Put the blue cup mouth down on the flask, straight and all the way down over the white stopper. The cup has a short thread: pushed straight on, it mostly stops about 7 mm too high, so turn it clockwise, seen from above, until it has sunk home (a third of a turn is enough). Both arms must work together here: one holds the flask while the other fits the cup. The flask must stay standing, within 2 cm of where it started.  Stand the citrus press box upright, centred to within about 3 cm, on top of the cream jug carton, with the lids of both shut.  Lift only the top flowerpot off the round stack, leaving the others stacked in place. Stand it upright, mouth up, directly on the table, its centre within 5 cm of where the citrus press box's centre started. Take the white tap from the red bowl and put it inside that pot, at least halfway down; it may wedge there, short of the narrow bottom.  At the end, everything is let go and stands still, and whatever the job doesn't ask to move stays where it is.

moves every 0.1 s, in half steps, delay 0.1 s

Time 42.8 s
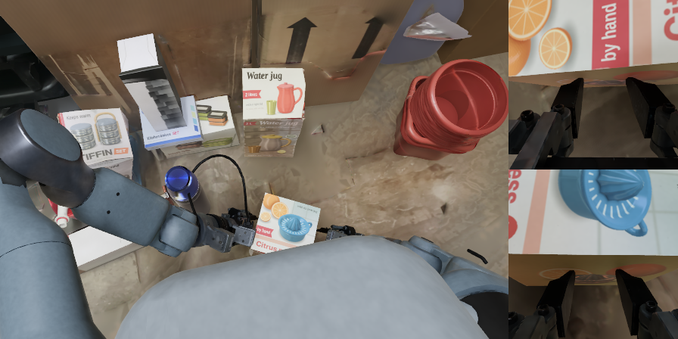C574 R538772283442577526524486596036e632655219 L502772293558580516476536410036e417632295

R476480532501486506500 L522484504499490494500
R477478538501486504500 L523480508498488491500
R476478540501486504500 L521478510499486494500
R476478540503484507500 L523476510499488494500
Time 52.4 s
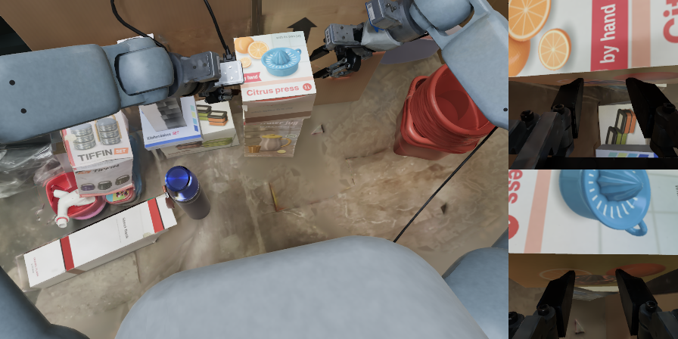C574 R529700366437577502486486598036e622647287 L492700360548579538513536408036e403585284

R498498498 L498500500
R512490500e513478498 L485490493498500498500
R527482499500502500500e520470493 L474480485498496498500
R562480495503506494500 L447470458499486492500
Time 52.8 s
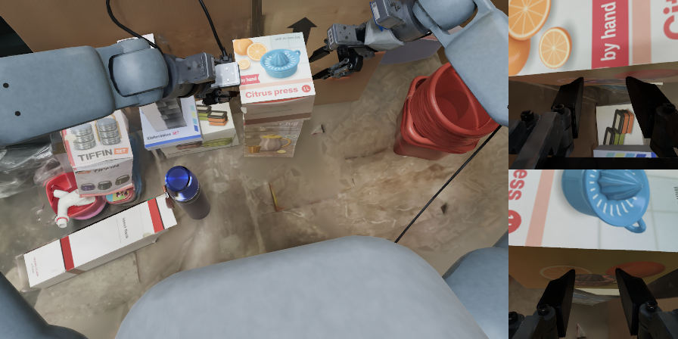C574 R531698365435576500484486598036e625644285 L491698358550578537513535407036e398585278

R582480487501508494500 L423470433500476488500
R593494479501510492500 L412488406497466483509
R591508468503512492500 L416496391496462477509
R588518463504514491500 L416510383495458475506e400562339
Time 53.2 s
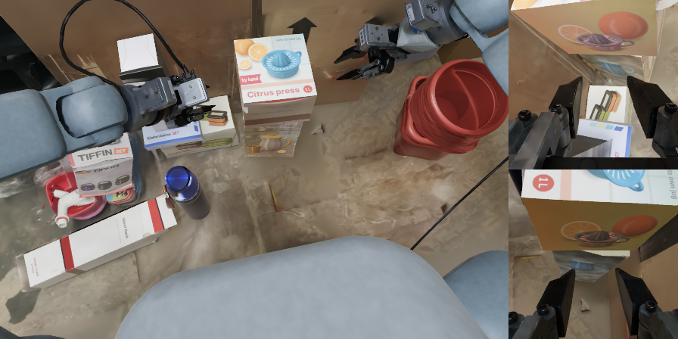C574 R548696361438578506490484598036e633635275 L473694343550572549539532414043e382589257

R586522461502514488500 L417516387494456477500e415578324
R582520462502514490500 L416530395494456479509
R582518464502514490500 L412538402493456480509
R575516469502514490500 L414546415495458485506
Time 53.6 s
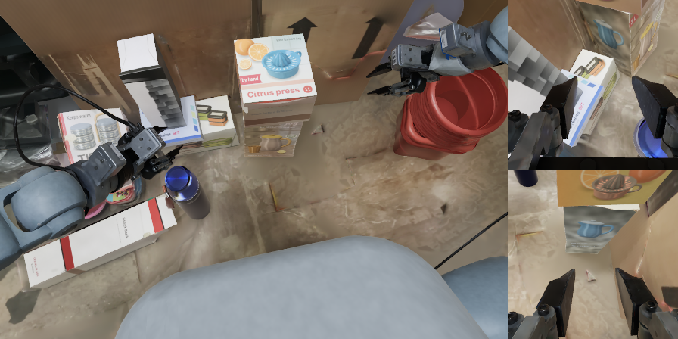C574 R563699355444582514498482598036e641624263 L456698325544566561565523428049e369602226

R567514470502512490500 L420548428494460487500
R560512472502512490500 L419554440494462491500
R559510476501512492500 L420558447493462493500
R564510475501512492500 L411570445491460492507
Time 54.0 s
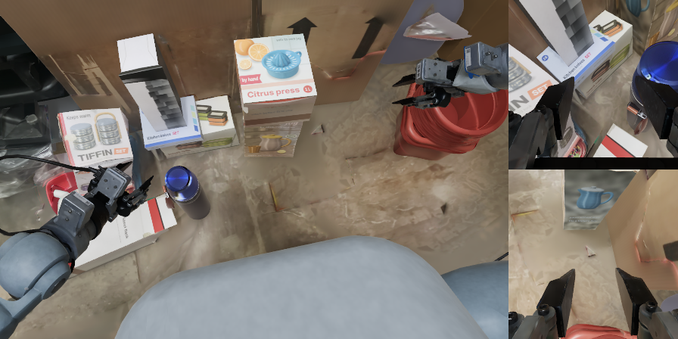C574 R576700350450584521506479598036e643610254 L439707312530565570584516449052e371620191

R570510474502516490500 L401580443491456492507
R574510471502516488500 L392584444493454495505
R577512467502516488500 L392584444493456495500
R581512466502518490500e485424473 L388582445495456493500
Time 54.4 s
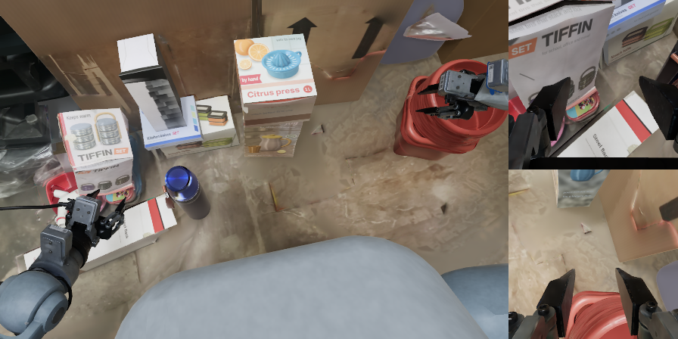C574 R589701346458586528514476596036e643597247 L419721302511566574597510477059e380627174

R584514465502518490500e482426476 L386582446497454493500e549542444
R590518462502516488500 L383582448497454493500e554550449
R591518460502518488500 L384576454499454492500
R588516461502518488500 L390570459501458494500
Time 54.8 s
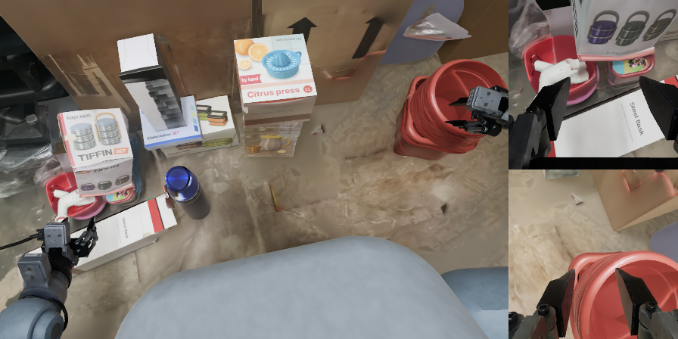C574 R606703340468588536524471593036e639584241 L396736292491566574600504509059e389635163

R582514464502516490500 L399566461501462494500
R560510474501512492500 L428548472501472496500
R542506483501508494500 L451532481500482498500e526532491
R522502492 L479516492500490498500e518520493
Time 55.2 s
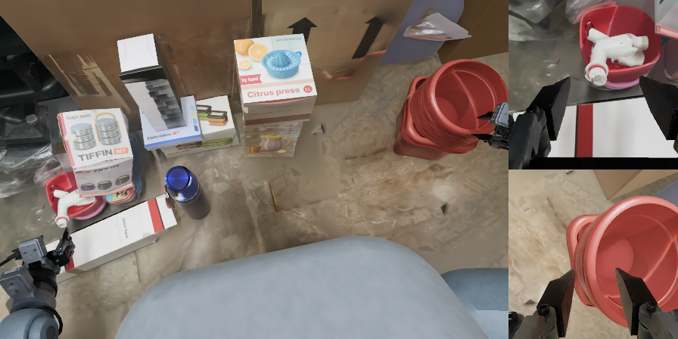C574 R620705333477589540531468589036e637577238 L378747286475566571595501533059e396643160

R511502496 L492508497
R508500501
R508498501 L501506496
R508498501 L501506496
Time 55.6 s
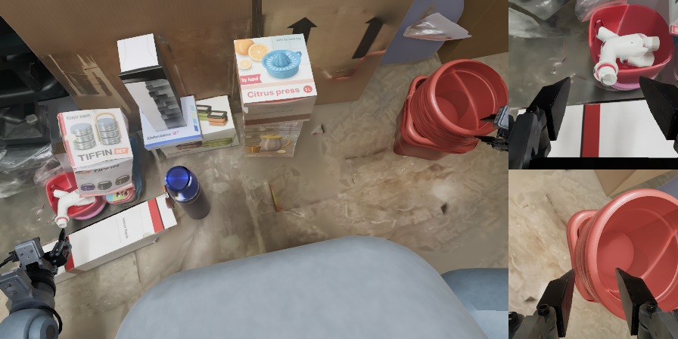C574 R620706333477589540531468589036e637577237 L377748285474566571594501534059e397645159

R506500501 L500504498
R506500501
R506500501
R504500501
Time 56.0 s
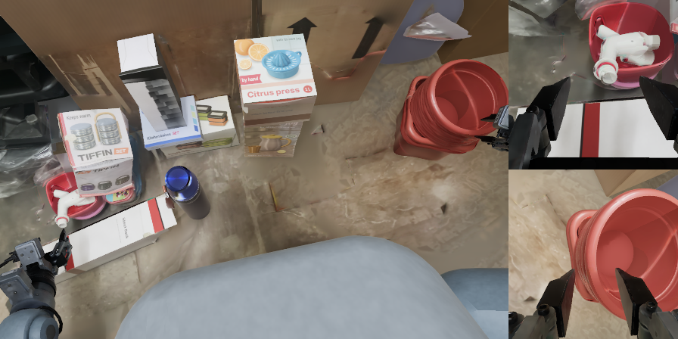C574 R621705333477589540531468589036e637577237 L377748285474566570594500534059e397645159

R502500498
hold
hold
hold
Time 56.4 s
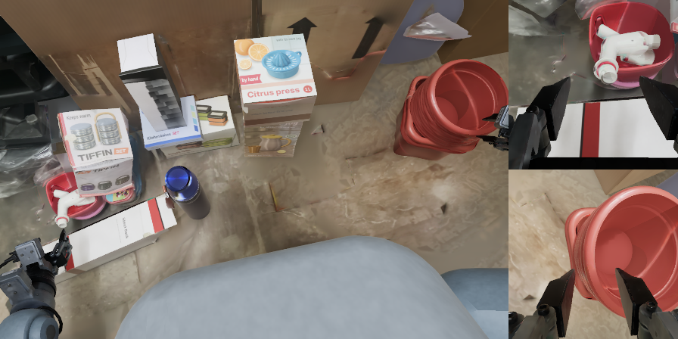C574 R621705333478589540532467589036e637577238 L377748285474566570594500534059e398646160

hold
R501508504500500502500 L503512505502500500500
R502516511501500504500 L506526509504500501500
R500536512 L500544522
R498550512 L492556535
R492554511 L484554544
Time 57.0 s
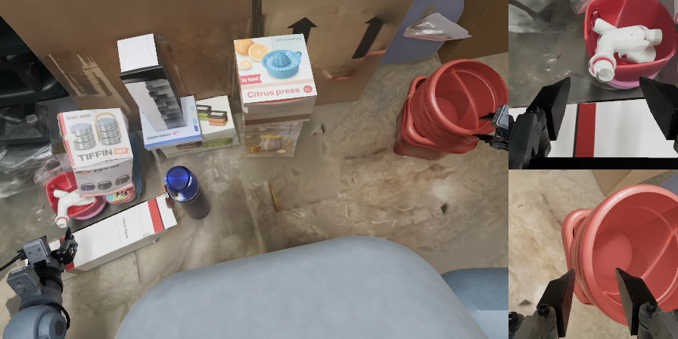C574 R621710335476588541532467589036e638581240 L377755288474565571594500535059e398651162

R494550513 L484548544
R496538509 L486534534
R499526506 L490522523
R501518504 L493516515
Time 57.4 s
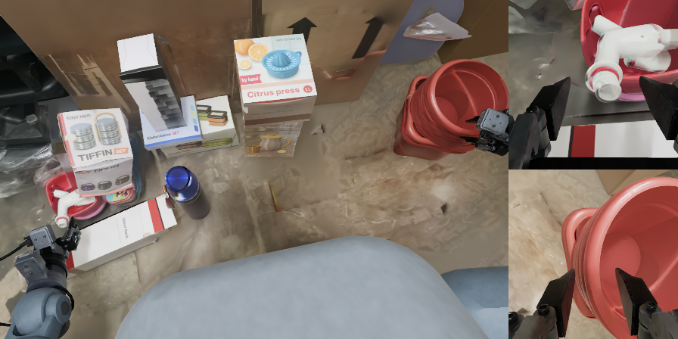C574 R619719338476588541532467589036e641588244 L375763296474565571594500535059e399660169

R500516502 L495512513e509518508
R500510500500500500464 L497506508502500500460
R502506500500500500464 L497500504502500500460
R502502500500500500476 L496498501502500502460
